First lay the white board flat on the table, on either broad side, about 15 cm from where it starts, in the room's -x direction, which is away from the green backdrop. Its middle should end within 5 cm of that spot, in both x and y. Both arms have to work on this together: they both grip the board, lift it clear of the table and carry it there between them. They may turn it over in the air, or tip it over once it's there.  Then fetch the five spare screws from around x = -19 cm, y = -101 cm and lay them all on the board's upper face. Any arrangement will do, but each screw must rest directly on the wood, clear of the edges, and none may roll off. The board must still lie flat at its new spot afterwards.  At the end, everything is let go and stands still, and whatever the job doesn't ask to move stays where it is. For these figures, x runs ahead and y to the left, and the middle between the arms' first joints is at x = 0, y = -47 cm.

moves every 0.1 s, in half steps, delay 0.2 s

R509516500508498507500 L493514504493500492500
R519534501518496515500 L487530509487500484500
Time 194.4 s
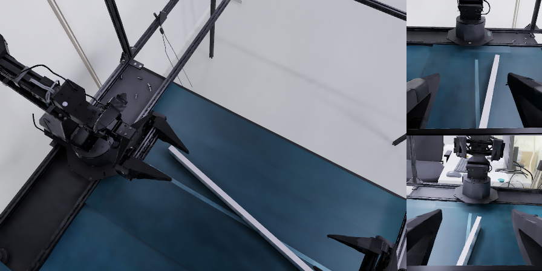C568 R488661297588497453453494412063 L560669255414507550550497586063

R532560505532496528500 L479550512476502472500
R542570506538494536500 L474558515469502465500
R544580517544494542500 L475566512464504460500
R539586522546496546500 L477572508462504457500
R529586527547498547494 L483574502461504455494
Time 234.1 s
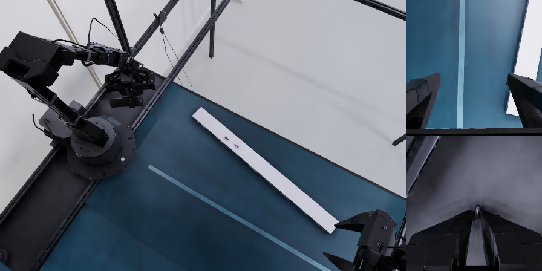C568 R444739380499600500400499492005 L572687262445578530549500587062

R504500500
R505500502502500499506
R505478502
R504458500
R528428496502492499500
R553404496502480499500
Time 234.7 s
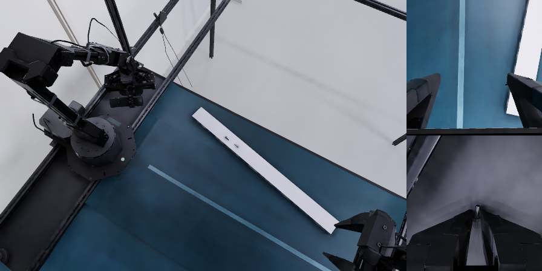C568 R444736379499600499400499491005 L572687262445578530549500587062

R597422485504466498500
R631448476504456498500
R651472467504456495500
R652484461503458496500
R651488455503462496500
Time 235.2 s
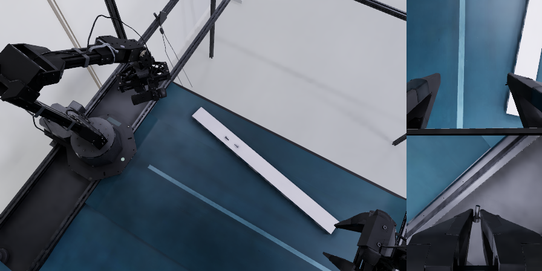C568 R463725374499600499407499463005 L572687262445578530549500587062

R650490449503464496500
R649490438503466496500
R648492432503468496500
R639496425502472495500
R635502421502476495500
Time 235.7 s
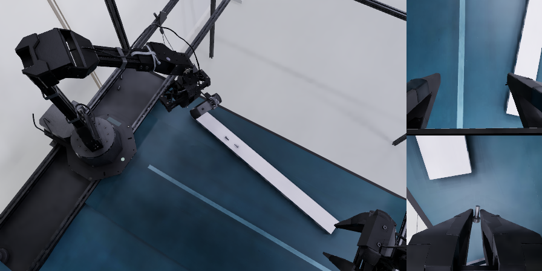C568 R493726361498600499424498435005 L572687262445578530549500587062

R610514430502486495500
R594524439501496493500
R561528462501500493500
R539528483501500493500
R525516495501500493500
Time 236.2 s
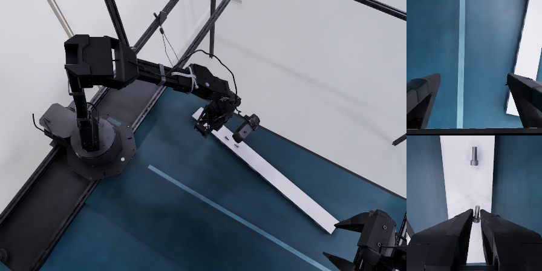C568 R512733346497600499431497428005 L572687262445578530549500587062

R521504500502500492500
R521496500502500492500
R519496501501500493500
R518496499501500493500
R518496499501500493500
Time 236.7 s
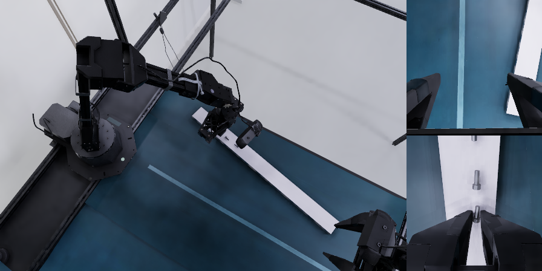C568 R513736346497600499432497427005 L572687262445578530549500587062

R519496501501500493500
R516496500501500493500
R516496500501500493500
R516496500502502495500
R518496499501502493500
R516496500502500495500
R516496500501500493500
R516496500501500493500
R516496500502500495500
R516496500
R516496500502500495500
R515496498
R515496498499502494523
R516496500499502494523
R500500500500500500516
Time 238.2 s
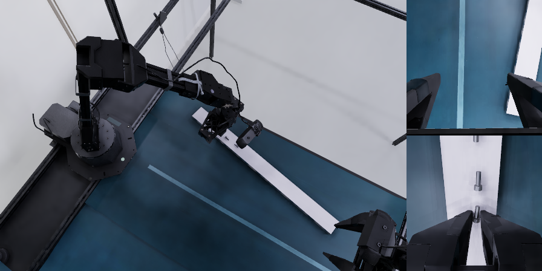C568 R513735345497600499432498427017 L572687262445578530549500587062

R500500500
hold
hold
hold
R497476504
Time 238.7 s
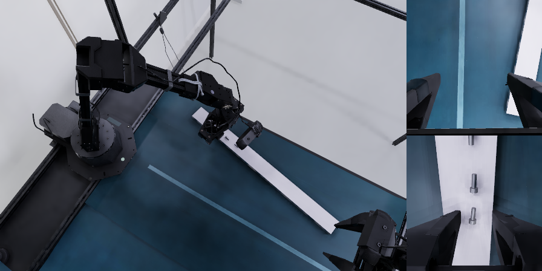C568 R513735345497600499432497427026 L572687262445578530549500587062

R497452506
R463438536501496497500
R440426565502492492500
R411440588502486492500
R393456591503484494500
R379470583503482494500
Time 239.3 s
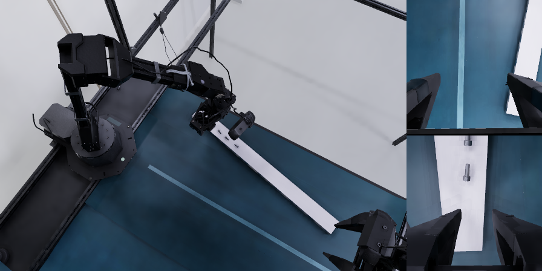C568 R502728354495600499435496424027 L572687262445578530549500587062

R376478578505482493500
R373484568505482493500
R369488565505480493500
R365490558506478494500
R362492556506476494500
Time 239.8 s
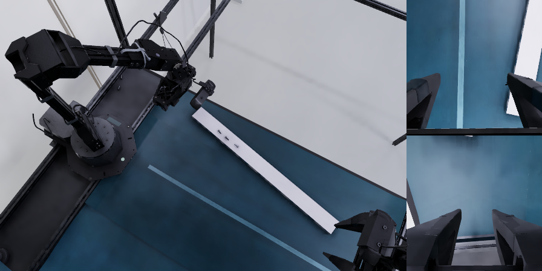C568 R470725372497600500447498415027 L572687262445578530549500587062

R362492551507474496500
R362494551507472496500
R370498549507474496500
R379500551507476496500
R411510538505486497500
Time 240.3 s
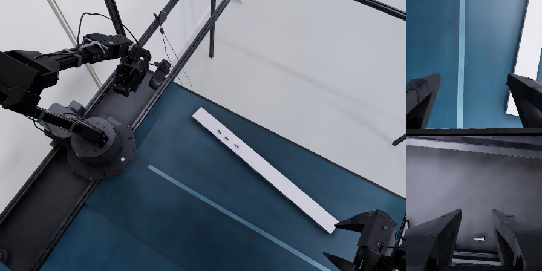C568 R439725383498600503464502407027 L572687262445578530549500587062

R439518529504494498500
R472514515
R490506508
R500500504
hold
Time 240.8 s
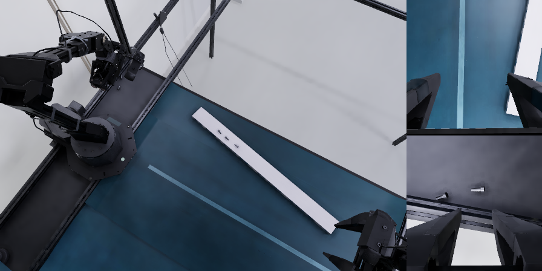C568 R428727388499600504468504405027 L572687262445578530549500587062

hold
R500498504
R502498504
R502498504
R502498504
hold
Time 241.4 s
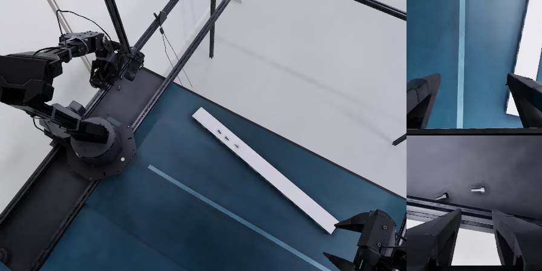C568 R428728388499600504468504405027 L572687262445578530549500587062

hold
R500498504
hold
R499510503
R498528501
R496536497
R496524497
R499510498
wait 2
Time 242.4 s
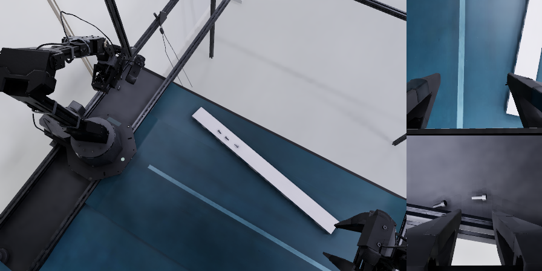C568 R428732388499600505468505405027 L572687262445578530549500587062

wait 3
R501512497497500499500
R506526494492500498500
R507532496492500498500
R505530497493500499500
R503520501
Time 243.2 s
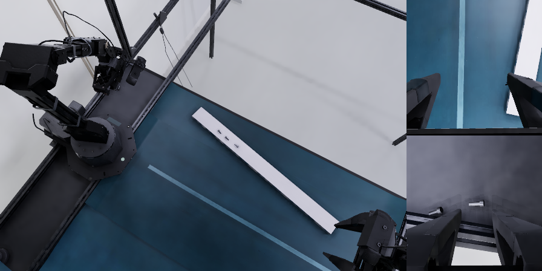C568 R429736387500600501468501405027 L572687262445578530549500587062

R503514501
R501508502
R501508502
R501504502500500500495
R500502500500500500495
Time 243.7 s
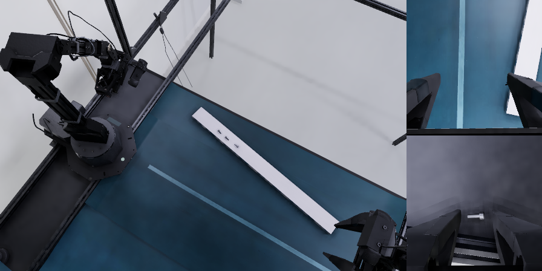C568 R429739387500600500468500405026 L572687262445578530549500587062

R502500499500500500495
R503500501500500500495
R503500501500500500495
R501500502500500500495
R501500502500500500495
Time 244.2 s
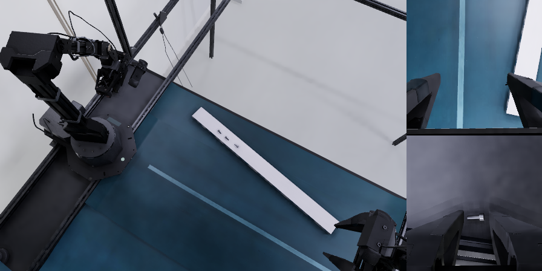C568 R429739387500600499468499405019 L572687262445578530549500587062

R501500502500500500495
R501500502500498500495
R501500502500498500495
R503500501500500500495
R501500502500500500495
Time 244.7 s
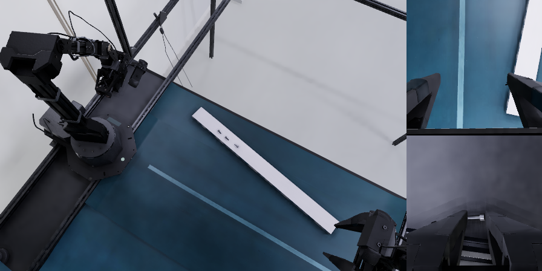C568 R429739387500600499468499405014 L572687262445578530549500587062

R501480502500500500509
R500462500
R522428499502504499500
R545406498504508498500
R589420487505518497500
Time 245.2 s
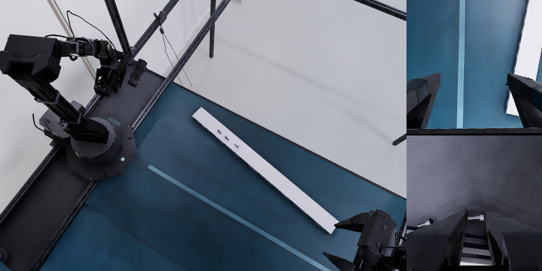C568 R429735385499600497468497405014 L572687262445578530549500587062

R619444475505524497500
R640470468506530499500
R646482470505530497500
R647488469505528497500
R646490467504526498500
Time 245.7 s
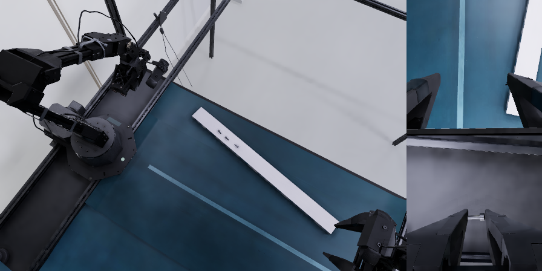C568 R453725378499600498452498412014 L572687262445578530549500587062

R645492461504524498500
R645490456503524496500
R643492448503522496500
R643492444503520496500
R635500434503516496500
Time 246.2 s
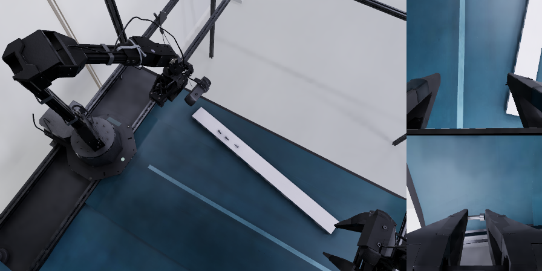C568 R486725367499600499436498423014 L572687262445578530549500587062

R629504431503512496500
R608516438502508495500
R592524447502506495500
R559528470
R537528489502500495500
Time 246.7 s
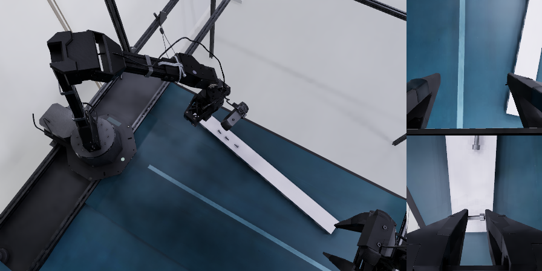C568 R506730354497600499431498428014 L572687262445578530549500587062

R524514498501500493500
R520504503501500493500
R517494502502498495500
R514494501
R514492501
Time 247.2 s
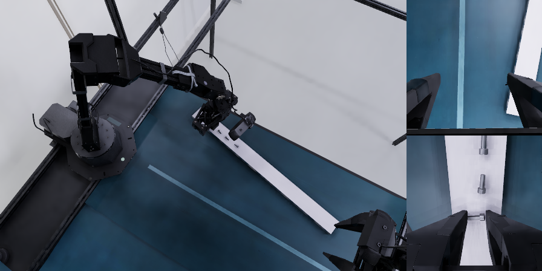C568 R509736352498600499431498428014 L572687262445578530549500587062

R514492501
R514492504
R515492503
R514492504
R514494501
R513494502
R514492501502500495500
R514492504
R513492502
R513492502
R514490501
R514488504
R515488503502500495514
R514488504502500495509
R515488503502500495500
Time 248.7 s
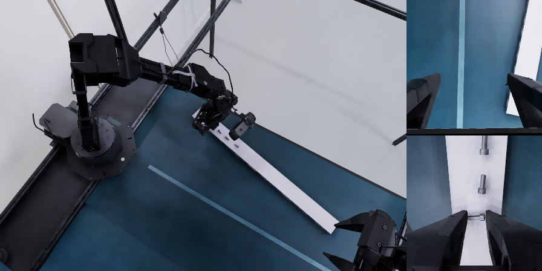C568 R509736351497600499431498428018 L572687262445578530549500587062

R500500500500500500500
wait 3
R499476503
R499454503
R466438530503498501500
R446426555505498497500
